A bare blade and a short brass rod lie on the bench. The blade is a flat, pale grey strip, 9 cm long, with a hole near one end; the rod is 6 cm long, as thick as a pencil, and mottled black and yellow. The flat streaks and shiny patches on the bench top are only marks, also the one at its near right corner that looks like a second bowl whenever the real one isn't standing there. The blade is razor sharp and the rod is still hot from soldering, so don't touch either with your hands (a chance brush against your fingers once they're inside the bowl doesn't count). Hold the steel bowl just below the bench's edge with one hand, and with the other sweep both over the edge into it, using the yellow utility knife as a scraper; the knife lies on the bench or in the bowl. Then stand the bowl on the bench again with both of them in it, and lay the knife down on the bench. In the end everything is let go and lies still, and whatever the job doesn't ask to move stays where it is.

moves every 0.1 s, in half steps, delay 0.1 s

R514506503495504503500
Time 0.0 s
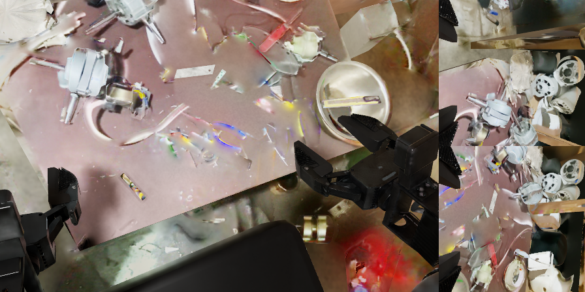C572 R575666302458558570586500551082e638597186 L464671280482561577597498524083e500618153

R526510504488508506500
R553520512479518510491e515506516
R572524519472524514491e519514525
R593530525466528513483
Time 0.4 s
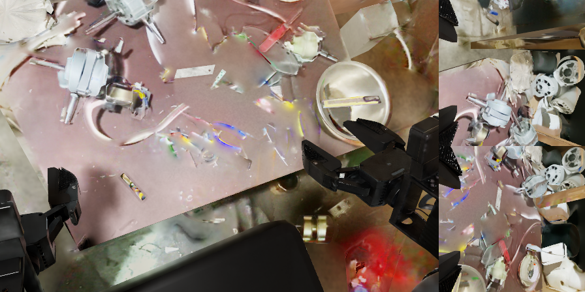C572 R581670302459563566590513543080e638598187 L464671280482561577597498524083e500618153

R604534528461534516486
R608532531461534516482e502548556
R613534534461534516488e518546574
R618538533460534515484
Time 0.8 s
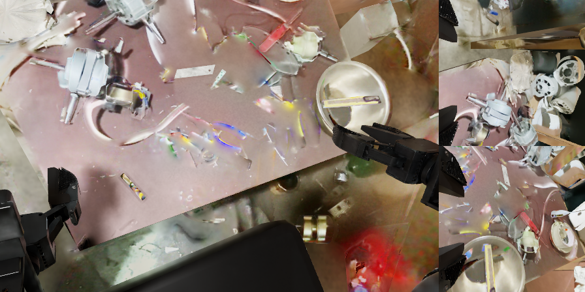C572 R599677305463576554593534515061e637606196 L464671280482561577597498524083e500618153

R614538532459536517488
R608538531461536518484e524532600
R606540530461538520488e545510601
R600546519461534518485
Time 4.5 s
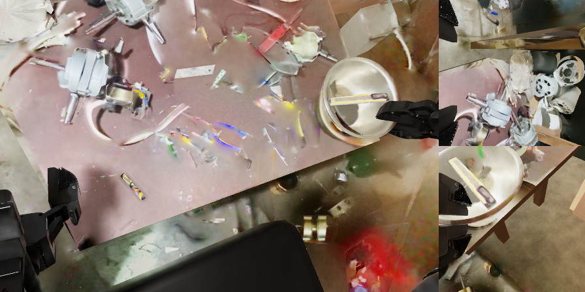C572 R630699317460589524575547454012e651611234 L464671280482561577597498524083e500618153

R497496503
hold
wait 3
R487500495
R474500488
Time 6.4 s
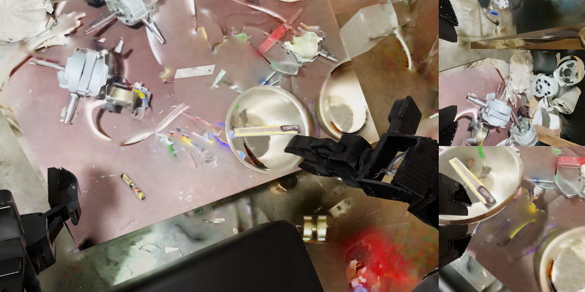C572 R579701296462588527573547451012e630617207 L464671280482561577597498524083e500618153

R462522479
R476520488e518498512
R491516496e536494521
R495512493
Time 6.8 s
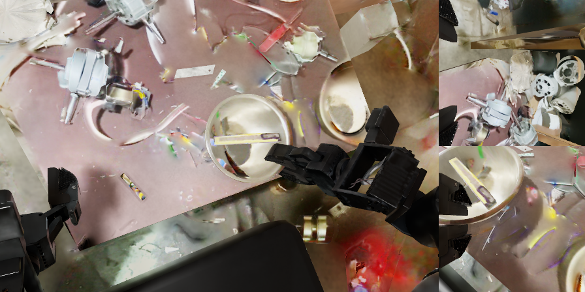C572 R572704293462588527573547451012e631617207 L464671280482561577597498524083e500618153

R496510491
R501506496e509498506
Re509498506
hold
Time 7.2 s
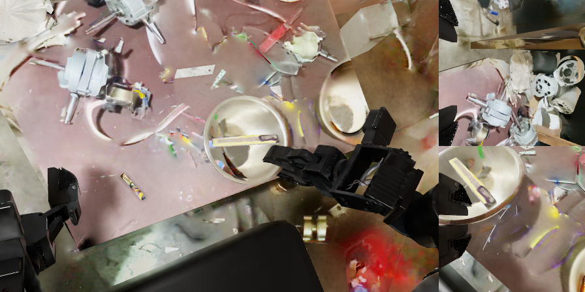C572 R572705292461588527574547451012e634616208 L464671280482561577597498524083e500618153

R497502495
hold
hold
hold
hold
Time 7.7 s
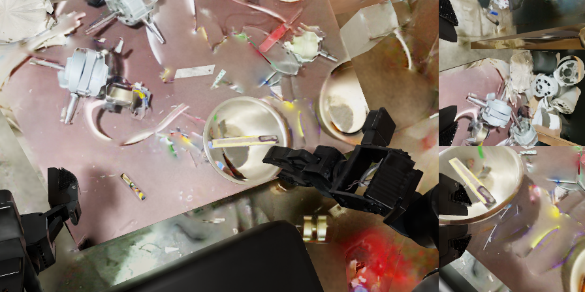C572 R572705292461588526574547451012e635616209 L464671280482561577597498524083e500618153

hold
R500502500500500500521
R500502500500500500521
R502498500500500500518e529492517 Le469494491
R504496499500500500508e537488519 Le461492489
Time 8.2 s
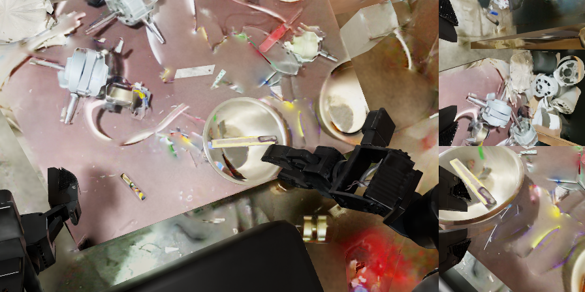C572 R571705292461588527573547451026e635615209 L463671280482561577597498525083e500618153

R508486492 L510502500498500498500
R507474487 L518504500
R517458489500496500500 L541508501492494488495e492504506
R523448489502494500500e545466494 L561512502488490481495e500510516
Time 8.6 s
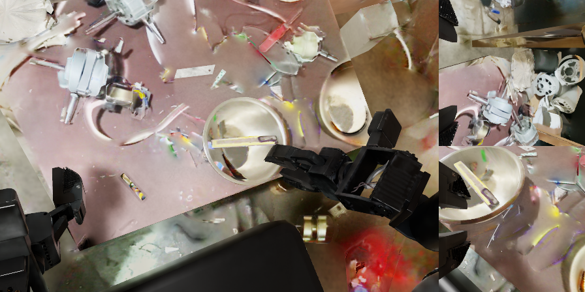C572 R573702290461588526574547451031e641612210 L466672280482563575597496526082e498618153

R517454498513470497500e562462525 L593512507486490472488
R507466504524446495500 L607516506483486467489
R499474512530430493500 L619518509483484465484
R496480516532422493500 L621518509481484465488e533516543
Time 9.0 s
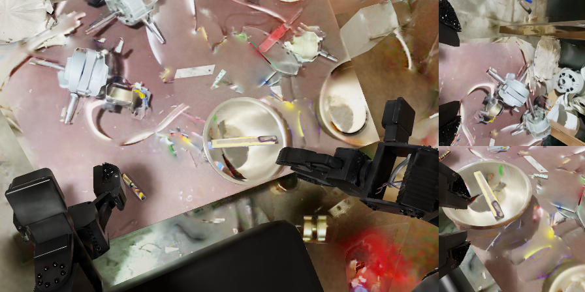C572 R575694290456586525584549478031e653606217 L484676280489574566591481536071e506621160

R489484520532418493500 L623520508480484463485e489514530
R489490522533418491500 L620522505479486464489
R485492521532420493500 L619526501479486464486
R485494521532420493500 L621526499479486464489e487510520
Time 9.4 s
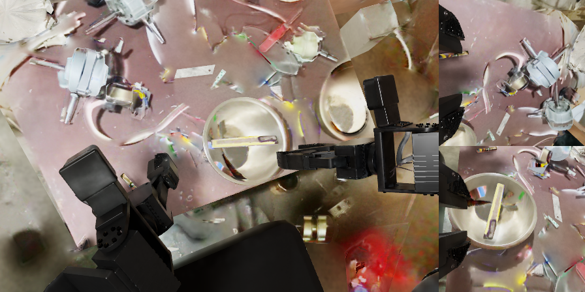C572 R573691294448584517581543541031e662599237 L508680282501584554579465551055e511624168

R483496521532420493500 L621532499479486464485e485510521
R481498518532420493500 L616540494477486464489
R481500518532420495500 L601544490479488468487
R482502516530420495500 L591540490480490471491e483508521
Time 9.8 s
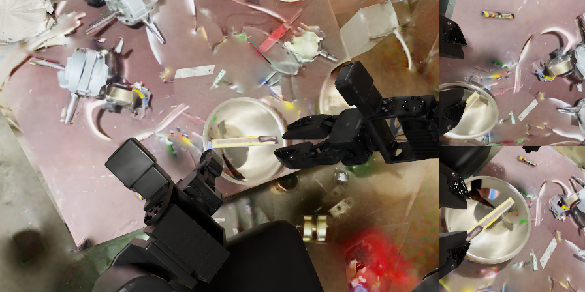C572 R570691298445583505543523587031e664593256 L531687283518588545561455565040e511626172

R488504518528428492496 L566528490484492480492e479508518
R488504516526438494500 L540522487488496489500
R491502510517456496500 L516516483491500494500
R496502507511472498500 L506512483493502496500e463506502
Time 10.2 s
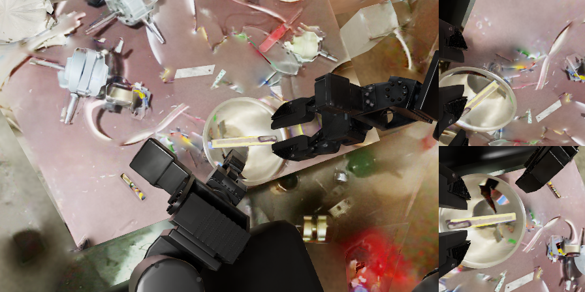C572 R567691301449586496497503600029e661591266 L543691284527588540552452571031e510627176

R500502508504488499500 L497508485e461506501
R503502505 L494510482493502503500
R503500505 L498510481494500501500
L496510483
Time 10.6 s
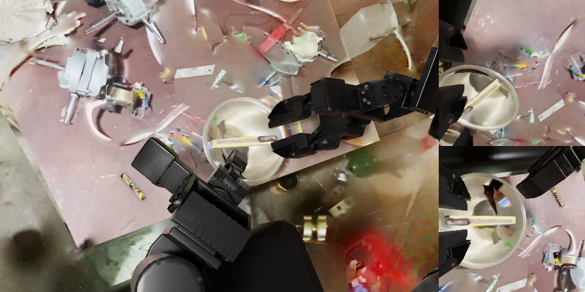C572 R567691302450586494488500599028e660591268 L544691284527588540551452571031e507627176

L497508487
L497504493
L499502496
hold
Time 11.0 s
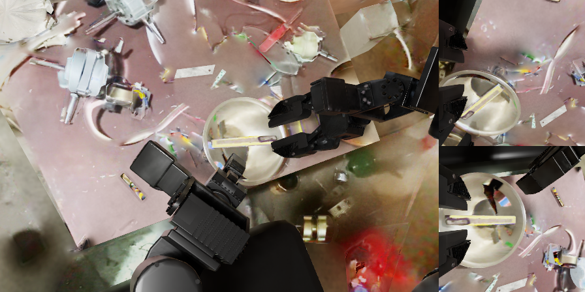C572 R567691302450586494488500599028e660591268 L544692282527588538551453572031e506627176

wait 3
R500522500488500499500 L508524510
R498546500476500499500 L516546520
R497548503480500499500 L517554522e479510536
R501540506486500499500 L515548524e471510538
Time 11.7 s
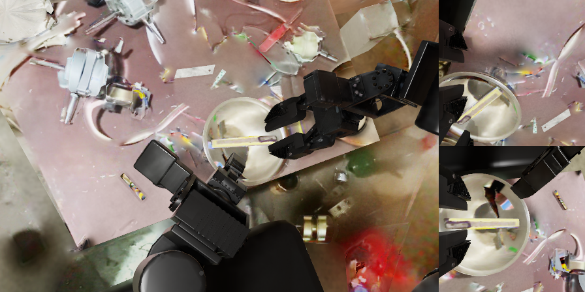C572 R567697302450585484488511599028e657595268 L546698284528588538551453572031e506628179

R502526502494500501500 L510540519
R500518502 L511528515
R500512500 L508514510
R498510498 L505506507e465504517
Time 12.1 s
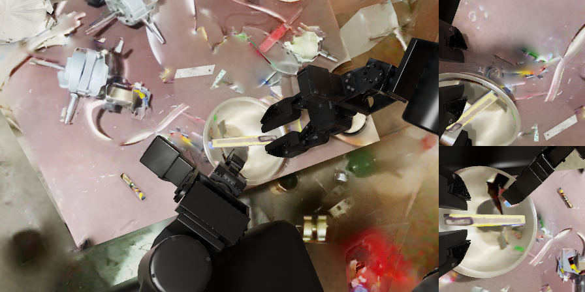C572 R567701303450584481488515598028e653599269 L548705287527589537551454572031e502629185

R500506498 L501502504e455504516
L498504502
R500502500500500498472 L502502500500502500470
R500502500500500498472 L502500500500502500470
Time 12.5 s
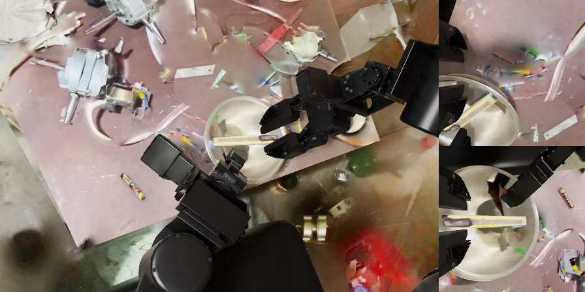C572 R567702302450584481488515598024e653600269 L548706288527589538551454572027e498629187

R498502498500500500480 L500500500500500500478
R500502500500500500483 L499502496500500502489
R500502500500500500483 L498502498500500502489
R502502500500500500483 L500502498500500500489e491500502
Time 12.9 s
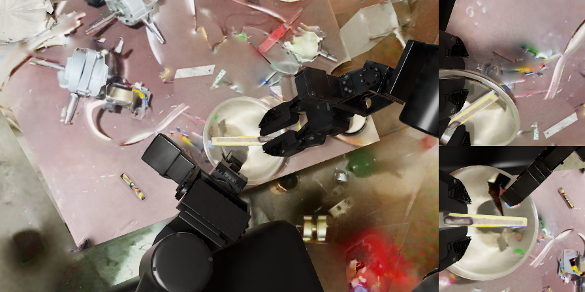C572 R567702302450584481487515598018e653599269 L548705289527588538551453572012e497629187

R502480500506500499490 L500498498
R502460500511500498490 L498494498
R496466499508500502490 L498494500
R490466498507498504490 L502488502e471500510
